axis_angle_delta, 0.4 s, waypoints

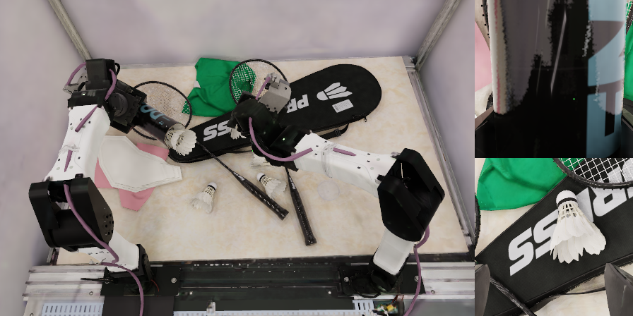R 382 21 197, 90 10 -43, -11 -90 -43, 69. L 412 328 193, 60 14 -79, 74 -48 47, 63. Camera -158 20 953, 48 3 -88, 0 -100 -4

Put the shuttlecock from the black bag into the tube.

right position: 6.1 2.9 -8.0; rotation: -0.68 0.54 0.50 35.9; gripper: 6.8
left position: 0.2 -0.1 0.4; rotation: -0.22 -0.92 -0.32 1.1; gripper: 2.2
